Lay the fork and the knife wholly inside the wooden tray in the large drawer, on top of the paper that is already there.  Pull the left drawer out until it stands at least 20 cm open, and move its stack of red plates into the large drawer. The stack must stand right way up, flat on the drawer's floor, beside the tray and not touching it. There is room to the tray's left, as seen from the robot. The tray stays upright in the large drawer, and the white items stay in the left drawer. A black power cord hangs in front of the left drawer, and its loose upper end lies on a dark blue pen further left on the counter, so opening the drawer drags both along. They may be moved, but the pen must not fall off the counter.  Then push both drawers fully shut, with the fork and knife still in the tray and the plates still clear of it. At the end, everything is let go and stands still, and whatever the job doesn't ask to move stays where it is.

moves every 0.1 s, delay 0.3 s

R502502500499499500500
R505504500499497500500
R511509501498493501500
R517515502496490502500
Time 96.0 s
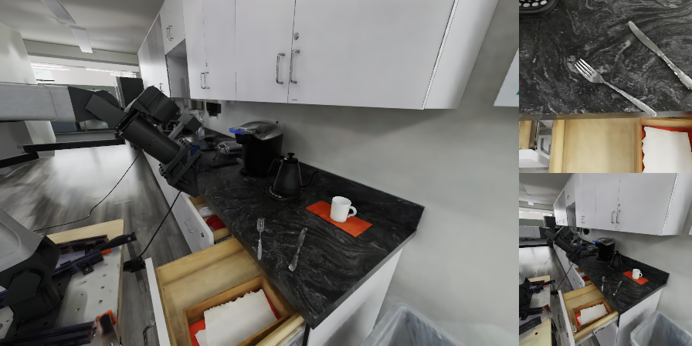C521 R456562366559570540555502416074

R526524504494485504492
R531531506493481505492
R535535507492476506492
R536536507491473506500
R537536507491471505491
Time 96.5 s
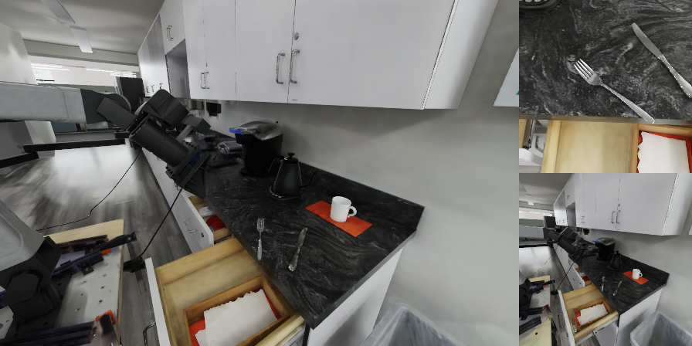C521 R461565366556571542561499421066

R534538506491470506500
R529541504491471507492
R525543501490471509500
R520544500489473511492
R518544498489474512500
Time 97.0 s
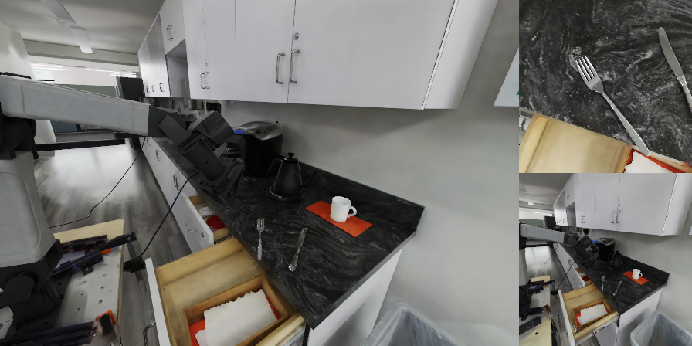C521 R479575368541577549581494442052

R515543497490475512493
R512543495490476513500
R507541493490479513495
R503540493491481513500
R496536492492484513500
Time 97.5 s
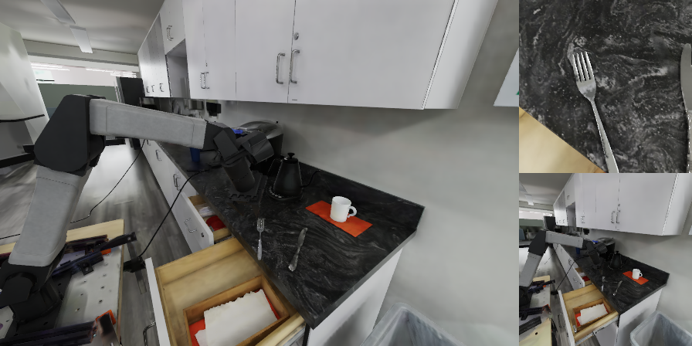C521 R495585371524584549595491469042

R493533492493487513500
R490530491494490513500
R489528491495492513500
R487526491496494512500
R486525491496496512500
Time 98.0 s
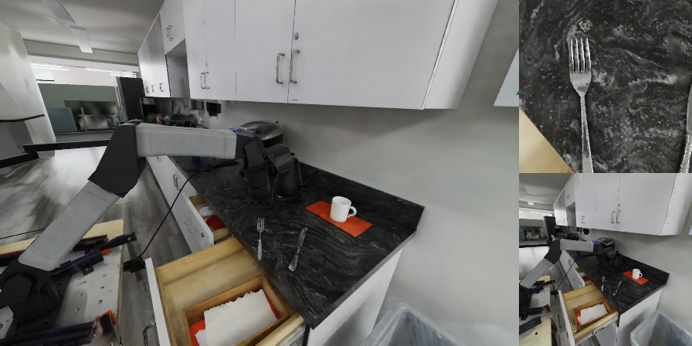C521 R504592371513588546599491489039

R484524491497497512500
R486523492497498511500
R486523493498499511500
R487523493498500510500
R489520494498500509500
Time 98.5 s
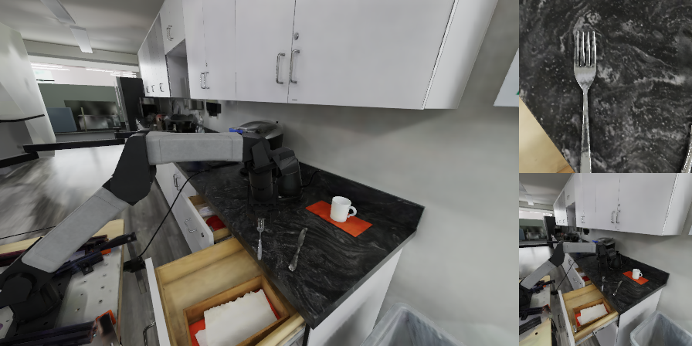C521 R504593370509589545600493495039

R491513496499500506500
R494507498499500504500
R497502500
R498501500
hold
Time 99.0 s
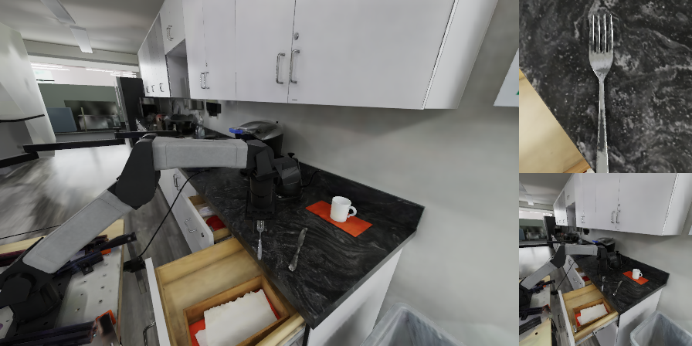C521 R501598369501590543600501495039

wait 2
R501504505
R501506509
R503513520
R505519529
R506521535
R508517536501501496500
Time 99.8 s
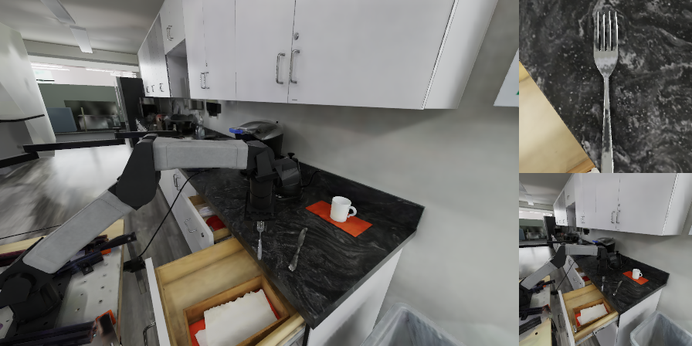C521 R500599368499591542600503495039

R511511528502502494500
R516508520503503492500
R516511513502503493500
R512517509501502494500
R510518507501502495500
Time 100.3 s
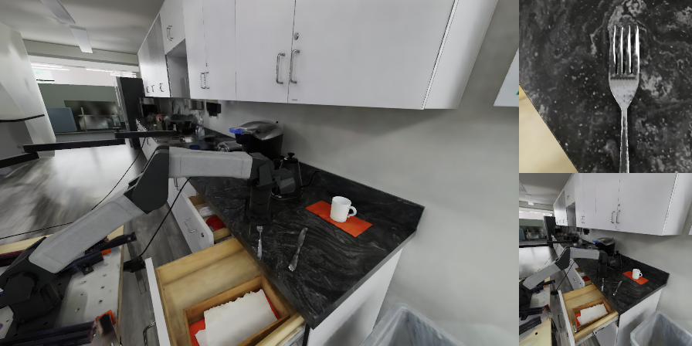C521 R498609377495591541600507497039

R509518506501502496500
R511511507501502495500
R513508508501502494500
R510510507501502495500
R507513505500501496500
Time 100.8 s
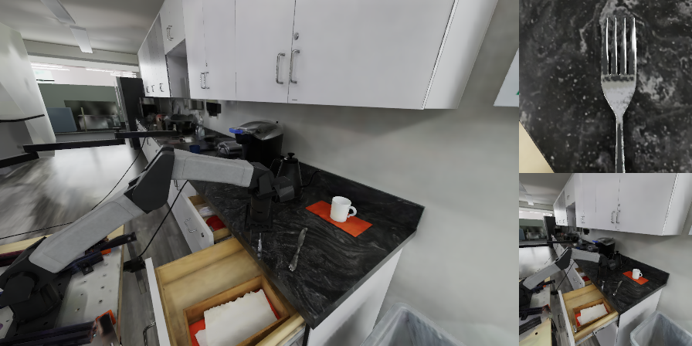C521 R499616378495591542600507496039

R506511505500501497500
R508506506500501496500
R509504506501501495500
R508503505500501496500
R507503505500501496500
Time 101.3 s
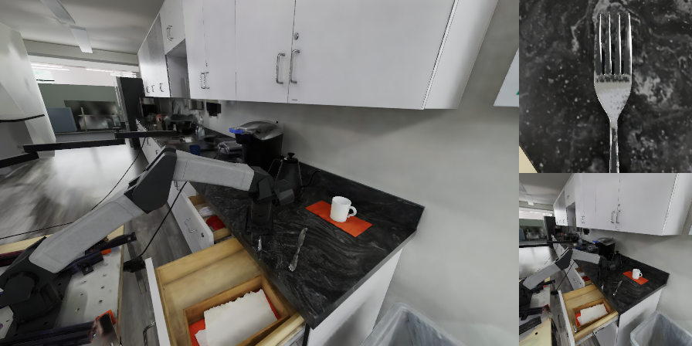C521 R500619378497590542600506496039

R506502505500501497500
R506502505500501497500
R506502505500501497500
R506502505500501497500
R506502504500501497500
R504502503
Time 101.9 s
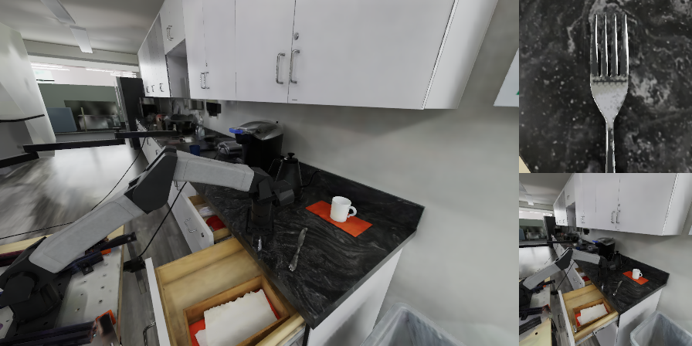C521 R500619379498590543600505496039

hold
R498501499
R498501499
R498501499
R498501499
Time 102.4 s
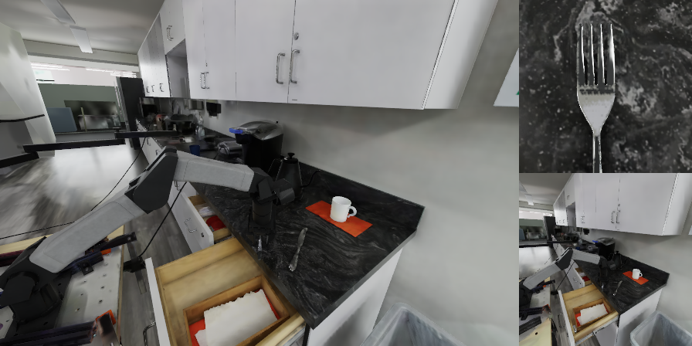C521 R503619380501590544600501495039

R498501499
R498501499
R498501499499500500461
R498501499499500501461
R498501499500499500475
R499501499500499500493
R499501499500499501493
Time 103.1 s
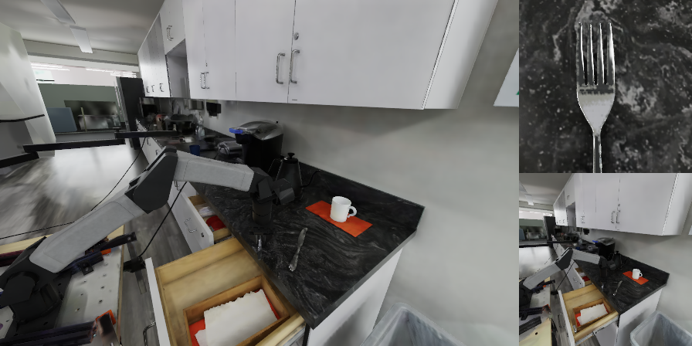C521 R502619380501590543600501494016

R499501499500499501493
R498496498
R497490497
R496475494
R495460491
R494448489
R497438491
R499439490502501497493
R498444488502502497493
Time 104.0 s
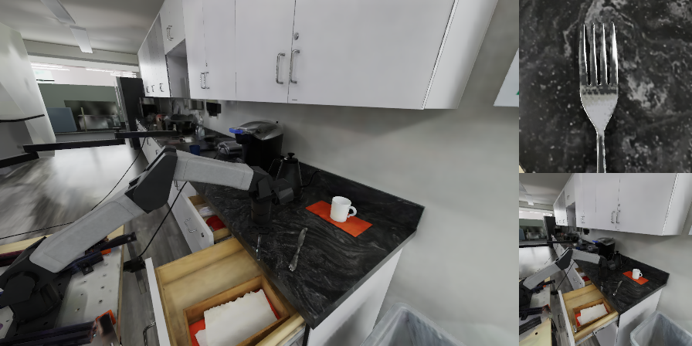C521 R500618379498591541600504495007

R496447483502505497493
R498443481503507495493
R498441477503511493493
R497445474503514493493
R497455470503519493493
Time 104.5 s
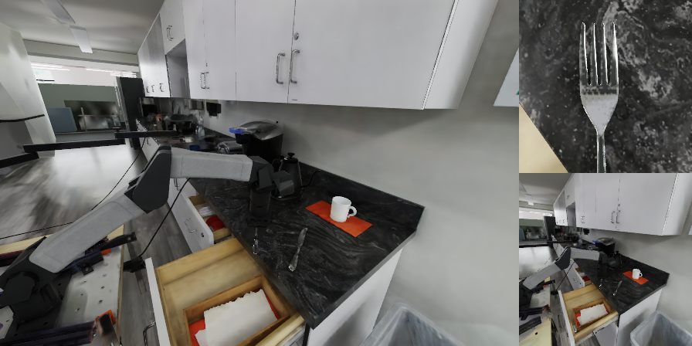C521 R498611377495592540600507495007

R500464468504522491493
R500469462504527490493
R502470459504531489493
R503471454504535487493
R504473451503538486493
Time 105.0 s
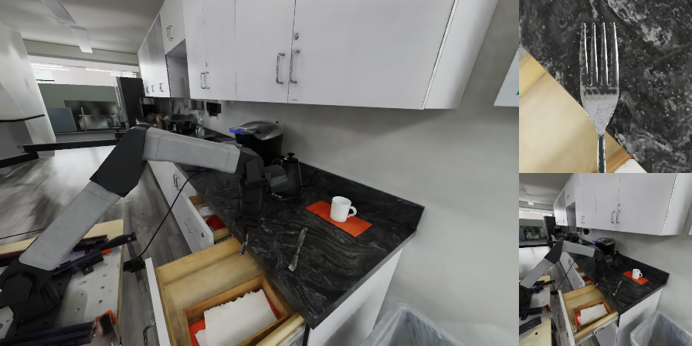C521 R490604366499593538597510478007

R503481449503537486493
R504487450503535486493
R506495455503529486493
R507500460502524487493
R511499468502518486493
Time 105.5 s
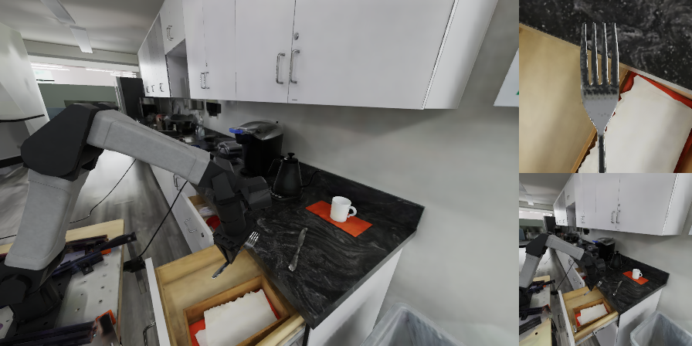C521 R480606346513594532580509441007

R513496474502514486493
R517489481502510486493
R520483486502508486493
R522477492502506486493
R520475495502504487493
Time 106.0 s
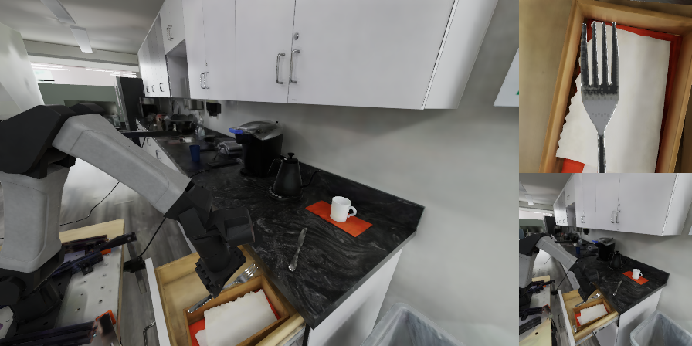C521 R474616332521594526563507423007

R518474496502503488493
R517474496501503489493
R516475496501503490493
R515475496501503491493
R513478497501503492493
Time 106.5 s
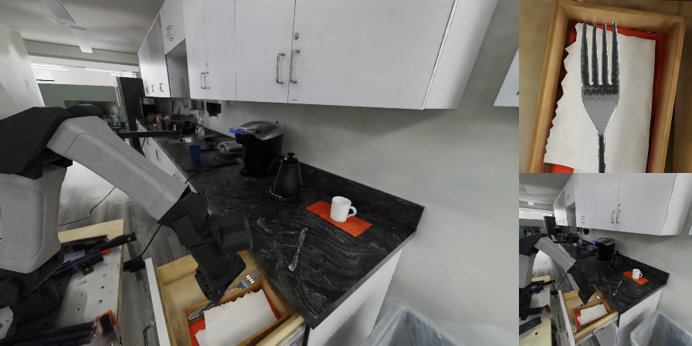C521 R475618330525593526561505421007

R510484498501502494493
R507492500501501497493
R504497501
R502499501
R502499501
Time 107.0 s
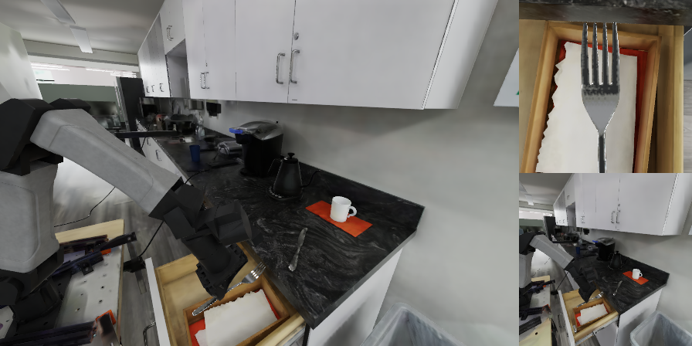C521 R478612329533591526559501419007

R502499501
R502499501
R502499501
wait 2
R498502500
R497503500
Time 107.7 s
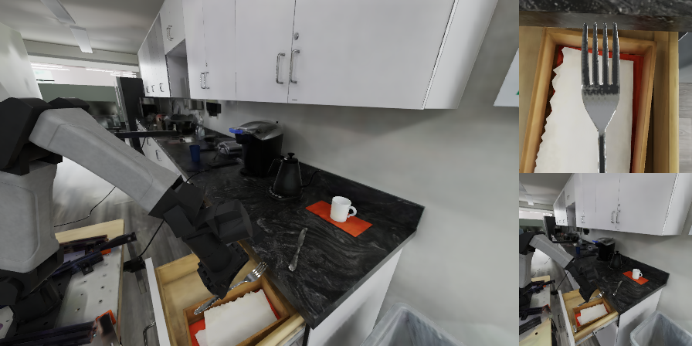C521 R480611329534590526559501419007

R497503500
R497502500
R498502501
R498502501
R498502501
R498502501
R498506501
R499510501
R501520502
R503529502
R507541503
R509548504
R508553505
R506554505
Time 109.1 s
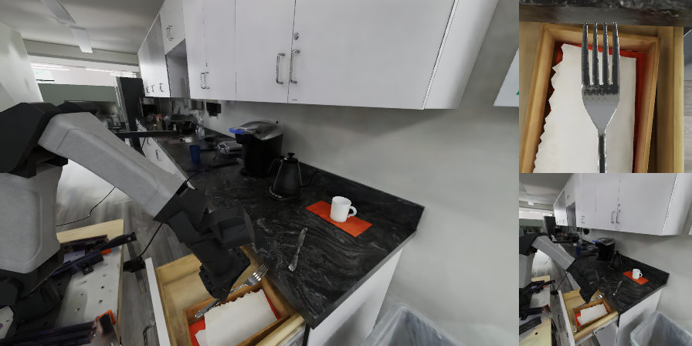C521 R480616329532591526559502419007

R505549505
R505543504499500497493
R504538504499500496493
R503536503499500496493
R500534503499500497493
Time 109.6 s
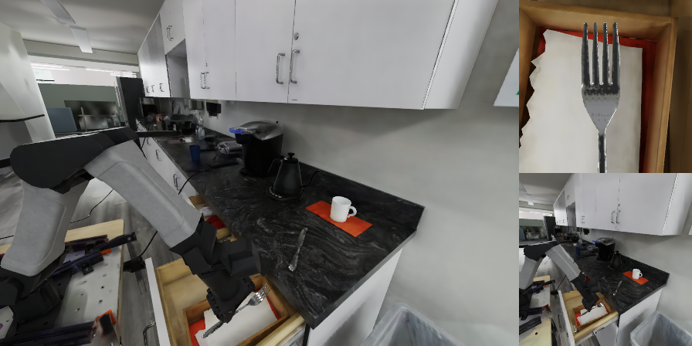C521 R482634330530592526559503419007

R499533503
R498528503
R497524503
R497519503
R496515503
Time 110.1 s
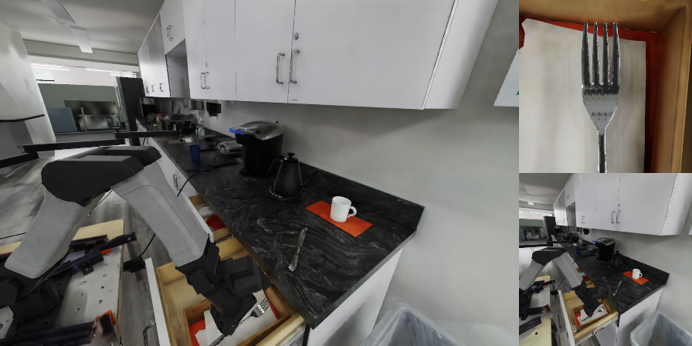C521 R484645330532591526558503419007

R495512503
R494510503
R493509503499500500517
R492509503499500500517
R492510503499500501516
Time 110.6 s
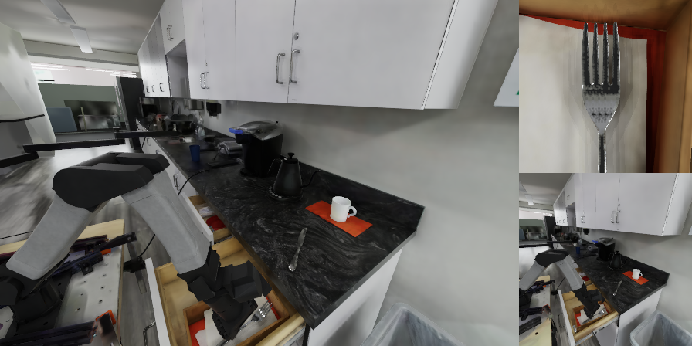C521 R485649330534591526558502419007

R492509502
R494506501
R497503500
hold
R501495499
